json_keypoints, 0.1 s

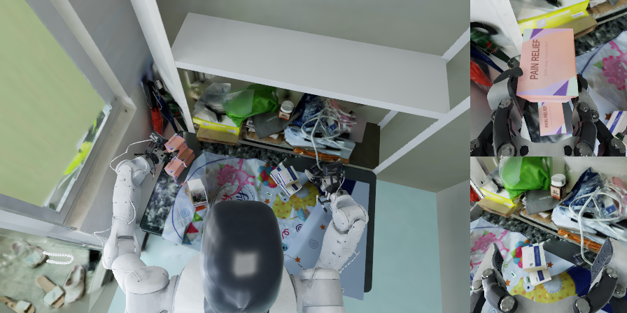R 457 -350 328, 93 25 -27, 25 -97 -4, 120. L 604 301 213, 70 -54 -47, -61 -79 0, 57. Camera 51 -7 1343, 41 1 -91, -1 -100 -1
{"right": {"points": [345.9, -380.3, 360.6, 440.1, -282.6, 330.8, 474.8, -418.3, 325.3]}, "left": {"points": [520.4, 365.6, 269.3, 581.0, 270.6, 212.6, 627.9, 332.0, 212.6]}}

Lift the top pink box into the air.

{"right": {"points": [346.9, -376.4, 358.8, 438.0, -275.7, 329.1, 477.1, -410.3, 323.6]}, "left": {"points": [518.9, 360.9, 270.1, 589.7, 280.1, 213.4, 613.1, 309.3, 213.4]}}
